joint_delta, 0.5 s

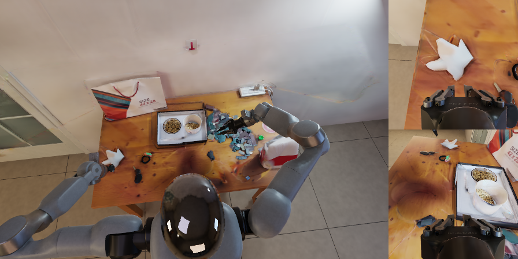R joints 30 46 -107 67 67 23 -52, 541 -190 133, 6 75 -66, 100 1 10, 18. L joints 53 2 16 -108 -109 32 -24, 421 439 73, 41 -2 -91, 4 -100 4, 20. Camera -86 -8 1303, 49 -3 -87, -11 -99 -3

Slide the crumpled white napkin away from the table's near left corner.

R500500500500500500500501 L509502509505531490507501
